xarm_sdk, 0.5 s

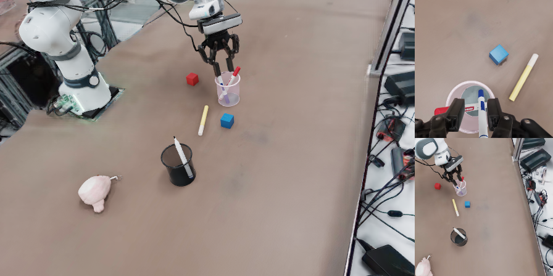R 502 174 136, 24 -22 -95, -67 -75 0, 31. Camera 883 -596 744, -37 57 -74, 90 43 -12
arm.set_servo_cartesian([501.8, 173.8, 136.5, 179.9, -18.9, -41.7])
arm.set_gripper_position(406)

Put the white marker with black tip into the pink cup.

arm.set_servo_cartesian([496.3, 172.6, 157.4, 179.7, -18.6, -41.3])
arm.set_gripper_position(399)
